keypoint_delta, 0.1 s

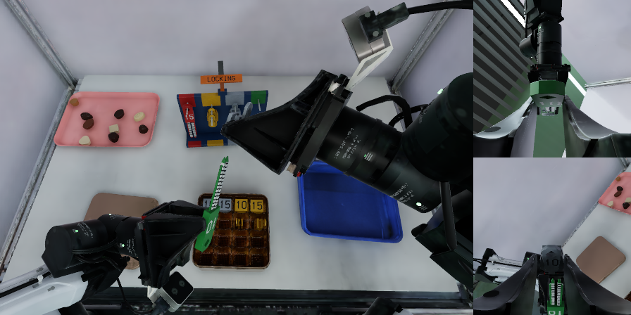R 6 248 184, -83 -1 55, 40 68 61, 23. L -43 359 102, 91 -35 -22, 41 68 61, 26. Camera 737, 0 87 49, 100 0 0

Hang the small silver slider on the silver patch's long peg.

R501499508502516506494502492 L500500500490483485511517516
